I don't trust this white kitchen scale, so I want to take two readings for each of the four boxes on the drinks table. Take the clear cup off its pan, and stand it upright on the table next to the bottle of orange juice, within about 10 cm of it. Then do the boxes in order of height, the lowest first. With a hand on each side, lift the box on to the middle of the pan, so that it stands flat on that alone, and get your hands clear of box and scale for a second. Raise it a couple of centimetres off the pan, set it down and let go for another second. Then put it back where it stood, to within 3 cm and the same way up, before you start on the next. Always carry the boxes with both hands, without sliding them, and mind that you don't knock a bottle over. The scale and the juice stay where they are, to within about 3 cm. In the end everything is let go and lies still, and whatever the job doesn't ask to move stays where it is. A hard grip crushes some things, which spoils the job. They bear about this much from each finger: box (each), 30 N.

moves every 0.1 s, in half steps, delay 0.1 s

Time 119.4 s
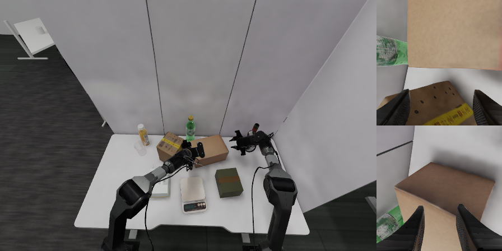C549 R567706393458579544523557421030 L503703379514578562523558422061

hold
hold
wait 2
R502516502 L500522498
R502534500 L500546498
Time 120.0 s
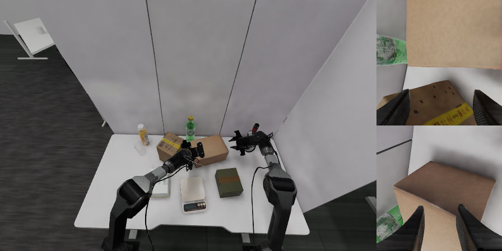C549 R567706394457579544522557421030 L503704379513578562523558422061

R502550500 L500568498
R502560498 L498580496
R496560496 L506580500
R488558497 L516576501
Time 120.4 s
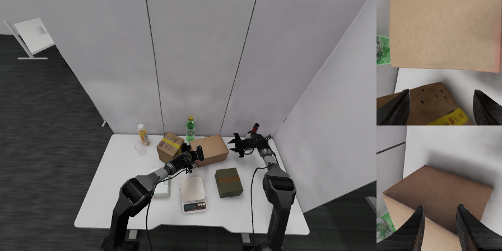C549 R567713394457579545523557421030 L503713379513577562523558422061

R480548493 L524558503
R473538492 L528542502
R473524490 L532518500
R477514491498498502500 L536500500
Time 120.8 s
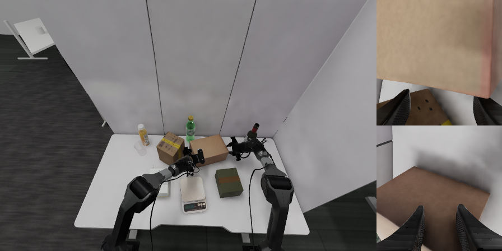C549 R563720393457579545523557421030 L505723380512578561523558422061

R477508489 L536490496502506496500
R475506486496494502500 L536488492502508494500
R463508478492490504500 L549480487505512490500
R448508471490486505500 L561472484507514486500
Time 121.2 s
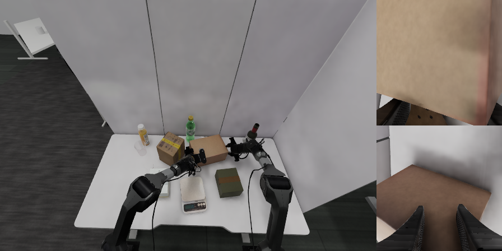C549 R562721393457578545522557421030 L507723381512578562523558422061

R440510466490484507500 L575464483509518483500
R427512460486482507500 L587458481511522479500
R430498462488482507500 L585442481511522479500
R432484464490484507500 L583426483511520479500
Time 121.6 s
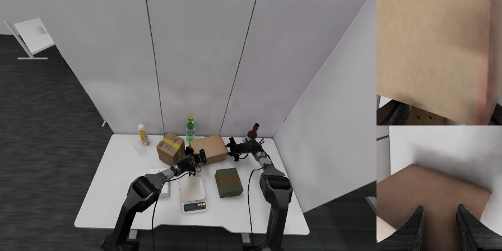C549 R562721393457578545522558421030 L507723381512578562524558422061

R434460464490484507500 L581404483513520481500
R434440464490482507500 L579386483513520481500
R432426464490482507500 L577374483513518481500
R434424464490482505500 L575374481513518481500
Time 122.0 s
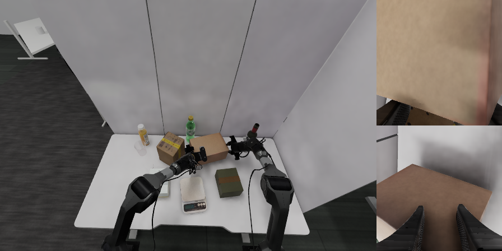C549 R562715393457578546521558421030 L507717382512578562524558422061

R434452462490482505500 L575400479513520481500
R434478462488482505500 L575426477511520481500
R434496462488482505500 L575442477511520481500
R434502464488482505500 L577448479511518481500
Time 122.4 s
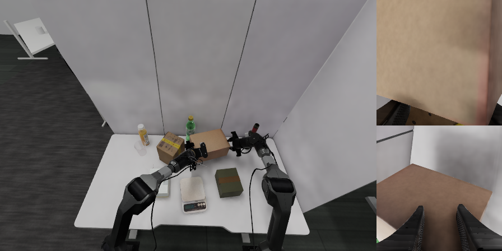C549 R562707393457578546521558422030 L507709382512577562524559422061

R432502466488482507500 L575448479511518481500
R432502466490482507500 L575448479511518481500
R434502466490482505500 L575448479513518481500
R434502466490482505500 L577448481513518481500
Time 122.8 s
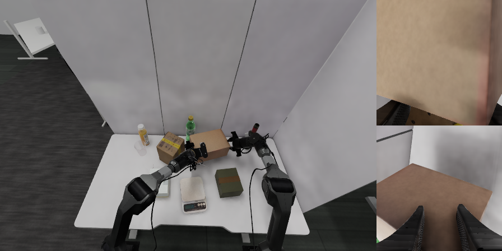C549 R562707393457578546521558421030 L507709382512578562524558422061

R443486445490486507500 L580432465511522481500
R451468423488490507500 L583414449511526481500
R452458407490496505500 L578402437513530481500
R450456405490498505500 L574400431513532481500
R442464401490500505500 L562410428511532481500
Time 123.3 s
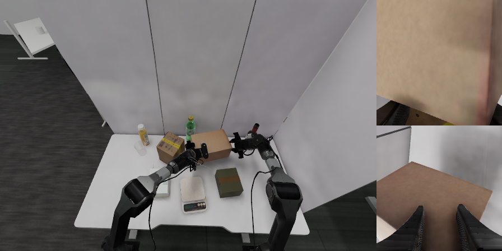C549 R563700386458578547518558421030 L508703378514577562520559422061

R436470402490500505500 L552416427511530481500
R430478400490502505500 L543424425509530481500
R428480402492502504500 L537430426511530481500
R428486404492502504500 L533438426511528481500
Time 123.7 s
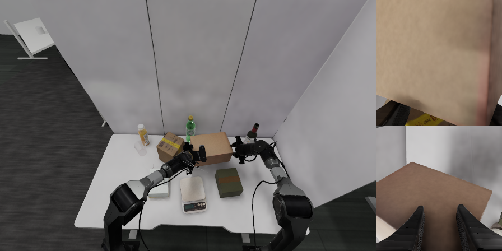C549 R560694373462578550512558419030 L505696369518578560514558420061

R428488408494500504500 L531442426511528481500
R428494408494500504500 L529448422511526481500
R428496408494500504500 L525452420509526481500
R428500408494500502500 L523458418509524479500
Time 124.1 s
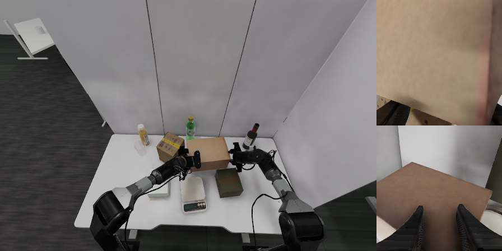C549 R554690361464578552508558419030 L499693360521578559510558419061

R430504410496498502500 L521462421511524479500
R430506412496498502500 L521466417511522479500
R433508416498498504500 L521470417511520479500
R435512420 L521476415509520479500
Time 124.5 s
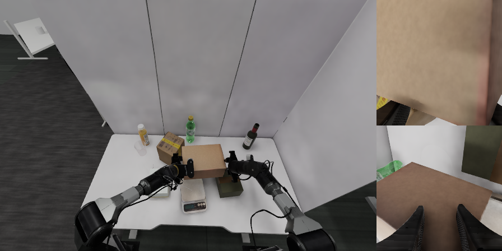C549 R546690349466578552506557418030 L491693349523578558508558419061

R437516424500496504500 L523480414509518479500
R440522430502494504500 L525490416509518477500
R442526433504494504500 L529498416507518478500
R446536443504492504500 L535510422507518478500
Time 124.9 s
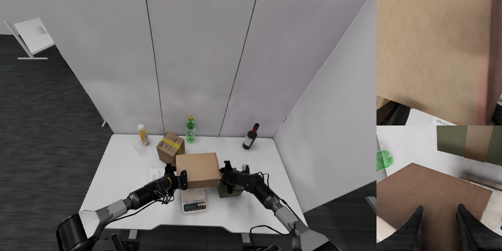C549 R539694337466578552506557418030 L484696337522579558508557419061

R451544453504492504500 L540520427505518478500
R462528470504494504500 L551504449507518476500
R469536482504494504500 L558514460505520478500
R473548488506494502500 L562528464503522478500
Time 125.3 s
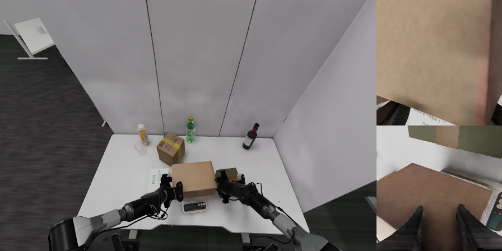C549 R535701330465578551508557418030 L480703328521579558510557419061

R475542491504494502500 L562520468503522478500
R480536493502494502500 L564518472499522480500
R482530495502494502500 L567512474499522480500
R484530493 L567512476499522482500
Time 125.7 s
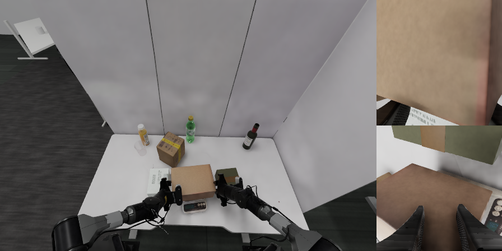C549 R534708329464578552508558419030 L479710327521578559511558420061

R484528493 L565512476497522482500
R483524491500494500500 L565508474497524482500
R483522489498494498500 L563508474495522482500
R490514493 L549506479497518488500
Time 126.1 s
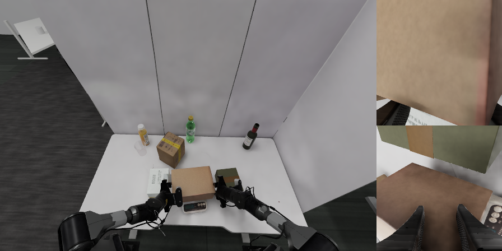C549 R534712329464577552508558419030 L479715327521578560511559420061

R496510494498498498500 L533504484498514492500
R502508494 L517502485496510496500
R510506493496500496500 L503504488496506500500
R510506493 L501504488496506500500
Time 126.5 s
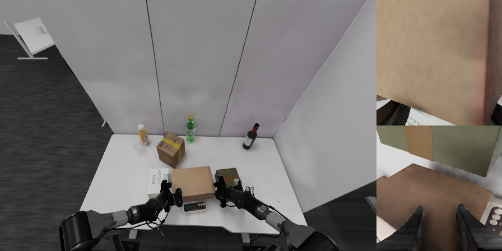C549 R534713329464577552508558419030 L479715327521577560511559420061

R514506493 L493502486496506498500
R518504493 L485500485
R520504493 L479500485
R520502493 L475502488
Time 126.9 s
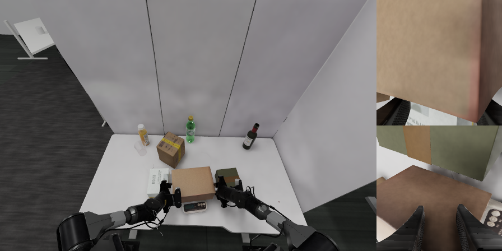C549 R535713329465578552509558419030 L478715326523578559509558419061

R519506491 L473504490
R519506491 L475504490
R519506491 L475504490
R519506491 L475504490
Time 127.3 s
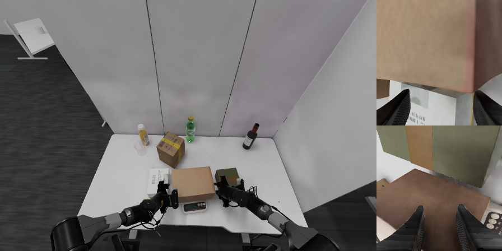C549 R538712329465578552509558419030 L475715325524578558509558419061

R515506489 L481506491
R509506489 L488506493
R507508490 L492504493
R505506490 L494504492
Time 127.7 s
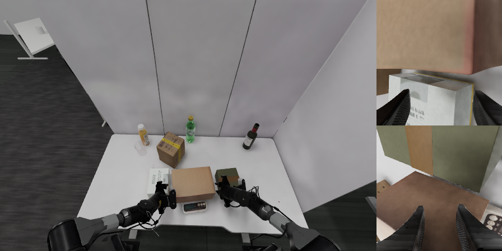C549 R539712329465578552509558419030 L473715325524578558509558419061

R505506490 L494504492
R505506492 L494504492
R505506492 L494504494
R504504496 L496502496
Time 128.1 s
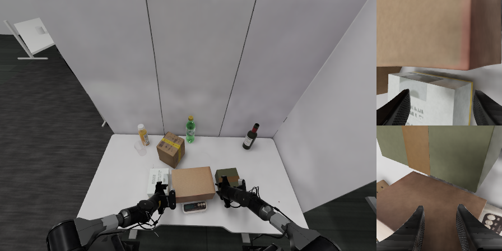C549 R539713329465578551509557418030 L473715325523578558508558419061

R502502498
hold
hold
hold
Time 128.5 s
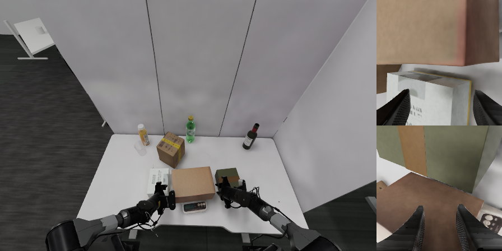C549 R539713328465579551509557418030 L472715324523578558508558419061

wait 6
R480498503 L522500507
R460498506 L545502511
R458496509 L547500513
R465494512 L539498510
R477492511506500502500 L528494506502502500500
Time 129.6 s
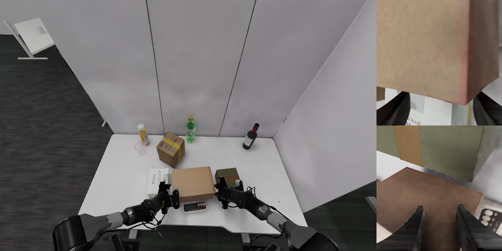C549 R536714327466580549509555417030 L478716325525579557509556418061

R481490511506500504500 L524494503502504498500
R479488509506498504500 L532490500502508494500
R477488509506496504500 L542486497501510490500
R475486510506496504500 L552482495501514488500
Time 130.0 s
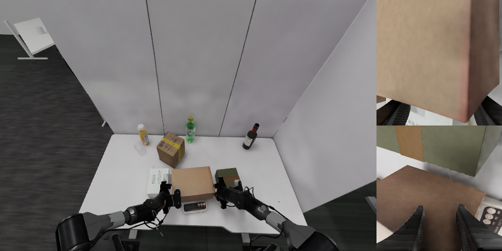C549 R535714328466580550508555417030 L478715325524578557509557418061

R472484508508494503500 L560478490501516486500
R473472512508494505500 L560462492503516484500
R473458514510496505500 L562446494503516484500
R473442514510496505500 L560428496505516484500
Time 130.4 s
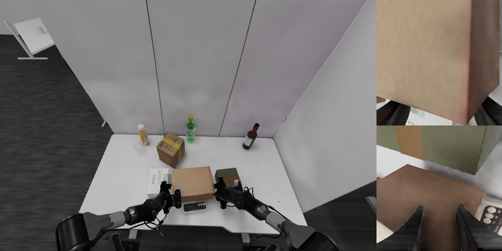C549 R534713328466579550508556417030 L479715325524578557510557418061

R473430510508496505500 L562414496507518482500
R472444506508494505500 L560428494507518482500
R474462504506494506500 L560446494505518484500
R472476504506494506500 L560460492505518484500
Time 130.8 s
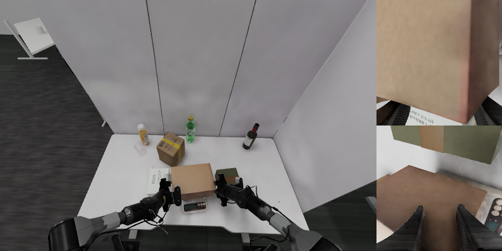C549 R534707329466578552507557418030 L479708326524578558511557418061

R472478506506494504500 L560464492505518484500
R472478506506494506500 L560466494507518484500
R472478506506494506500 L560464494507518482500
R472478506506494506500 L560464494507518482500
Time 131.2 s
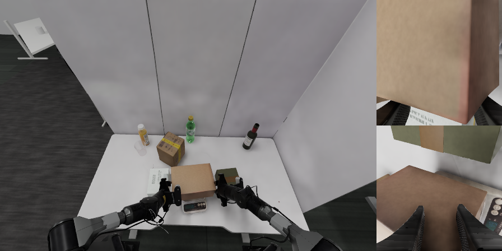C549 R534707329466579551508557418030 L479708326524579557510556418061

R472478506506494506500 L560466494507518484500
R480500497506496506500 L563490484505518484500
R485522489506496504500 L569516476503520486500
R485528489506496504500 L567522476501520486500
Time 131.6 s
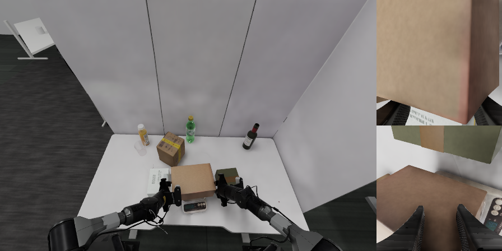C549 R535707328466578552508557418030 L479709325524578558511557419061

R482526493504496504500 L563520480499520486500
R478518497504494502500 L557514482499518488500
R478514499502494502500 L553510483497518488500
R482510501 L539506488498514492500
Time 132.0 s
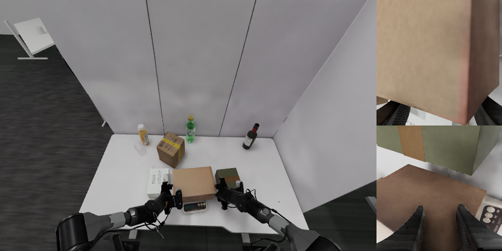C549 R536713327466578552507557418030 L480715324524578558510558419061

R488504503502496500500 L524504493500510496500
R496500504502498500500 L508500498500504500500
R502498504500500500500 L494502500500500504500
R502498504 L494502500
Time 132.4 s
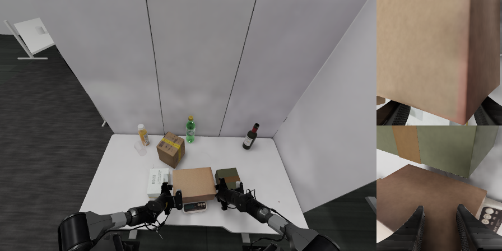C549 R536713327466579552507557418030 L480716324524578558510558419061

R506498506 L484500501
R508498505 L476498499
R510496507 L472500500
R510496507 L476500499
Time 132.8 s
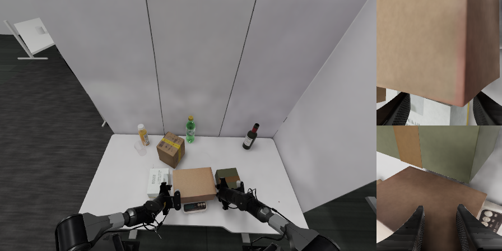C549 R537714327466579551508557418030 L478716324524578558508558419061

R508496505 L480500501
R508496505 L484500501
R508498505 L484500501
R508498503502498500500 L484500499
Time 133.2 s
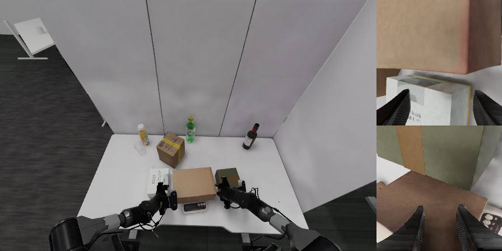C549 R539713328466579551508557418030 L474716324524578558508558419061

R504498504 L488500499
L494500500
hold
hold
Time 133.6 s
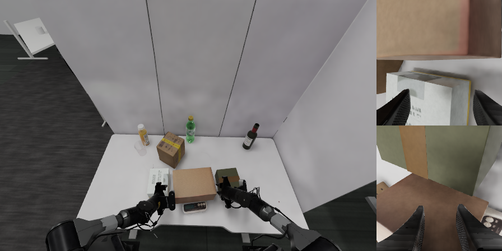C549 R540713328465578552509558419030 L472716324524578558508558419061

hold
hold
hold
hold
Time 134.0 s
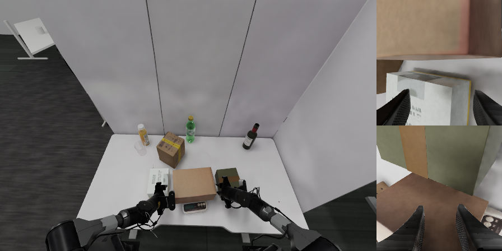C549 R540713328465578552509557419030 L472716324524578558508558419061

hold
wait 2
R484498497 L526498504
R466498496 L555498509
R464498498 L557496509
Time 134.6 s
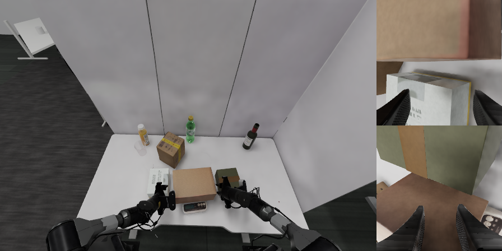C549 R539713328465579551508557418030 L474716324525578558508558419061

R470494506 L540498506
R479492509 L526498502500500498500
R483490511 L524496499500502496500
R481488511506498502500 L534492496500508494500
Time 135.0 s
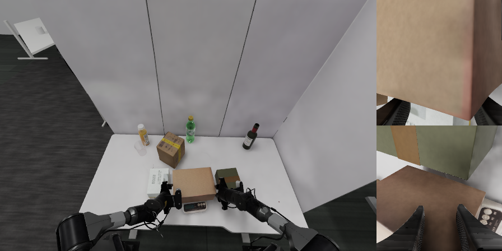C549 R536714327466580550508555417030 L480715325524578558508558419061

R479488509506496504500 L542488493499510490500
R477486509506496504500 L550484491499514488500
R472484508508494503500 L559480488499516486500
R473470512508496505500 L560464490501516484500
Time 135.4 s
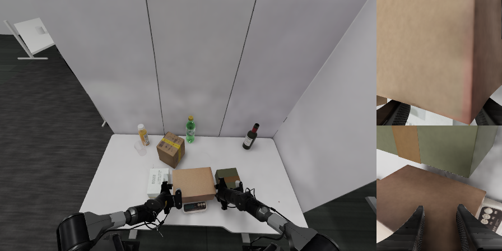C549 R536714327466580550508555417030 L480715325525578558509557419061

R473458514510496505500 L560448490501516484500
R473432512510496505500 L560420492505516484500
R473410510510494505500 L562398494507518482500
R474426506508494505500 L562414492507518482500
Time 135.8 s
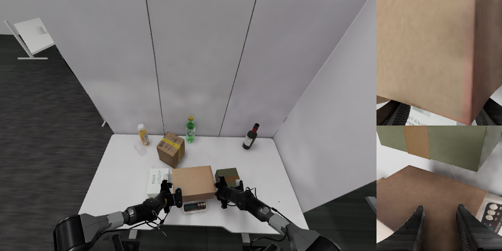C549 R535709328466579551507556418030 L480711325524578558510557419061

R474452504506494506500 L562440490505520482500
R474474504506496506500 L562460490505520482500
R476478505506496506500 L562464492505520482500
R474478506508496505500 L562464492507518482500
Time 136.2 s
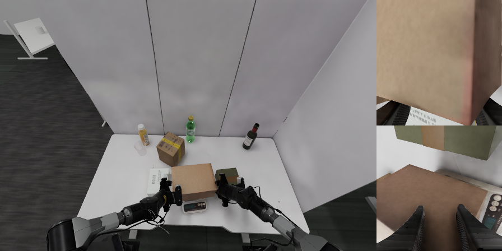C549 R535704328466579551507556418030 L480706325524578557510557418061

R474478506508496505500 L562464494507518482500
R474478508508496505500 L560464494507518482500
R474478508508496505500 L560464494507518482500
R474478508508494505500 L560464492507520482500
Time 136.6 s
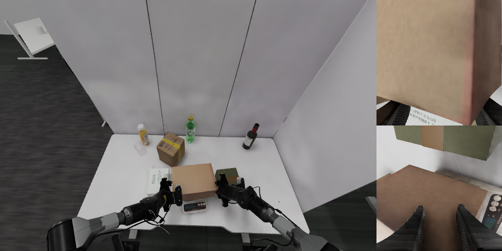C549 R535704328466579551507556418030 L480706325524578557510557418061

R481458521506496506500 L567440512509518481500
R490440535506494506500 L574418531509518481500
R497432548504492504500 L583408545509516481500
R501438550502488504500 L587412547509512483500
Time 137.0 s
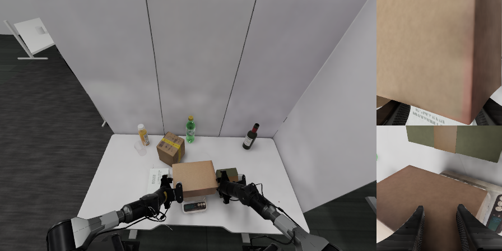C549 R537700331466579552507557418030 L481701328524578558510558419061

R501452552498484504500 L591426542507508484500
R501464552496480504500 L593436542507506484500
R501474550496478504500 L595444542507506484500
R501480550494476504500 L597450544507504484500
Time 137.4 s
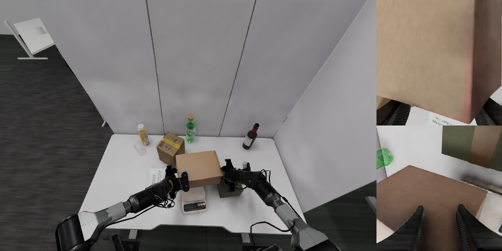C549 R542692341464578551511557419030 L487693336522577560514558420061

R499486550494476504500 L601456544507504484500
R497490550494476504500 L603460544507504484500
R497496546494476504500 L603466544507504484500
R495500546492474506500 L605470544507506484500
